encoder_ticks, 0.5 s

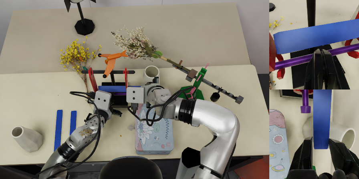R joints -106 -52 88 -12 49 54 15, 367 -61 134, 58 15 -80, 81 -4 58, 21. L joints -36 41 -29 -17 -59 35 33, 374 66 95, 89 -32 -33, -33 -94 1, 0. Camera -9 -3 864, 46 -2 -89, -5 -100 -1
840,1454,3054,1912,2606,2665,2222,21,1636,2509,1719,1849,1380,2441,2425,0

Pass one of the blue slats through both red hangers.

835,1505,3034,1939,2624,2694,2209,0,1635,2507,1714,1857,1385,2444,2422,0
